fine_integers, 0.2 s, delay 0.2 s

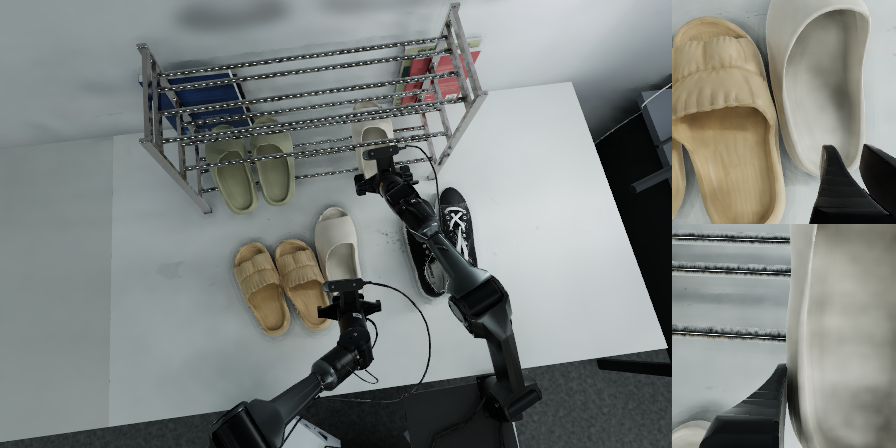R 573 -99 89, 59 4 -81, 7 -100 0, 90. L 277 28 96, 56 -1 -83, -3 -100 -1, 20. Camera 171 65 1105, 27 -3 -96, -14 -99 0
57280,-9908,8913,-29672,-1070,-9653,9029,27712,2832,9631,-30011,571,-9246,2023

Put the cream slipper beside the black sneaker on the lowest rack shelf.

57280,-9807,8758,-29624,-1109,-9642,5008,27704,2821,9646,-29969,551,-9281,1964
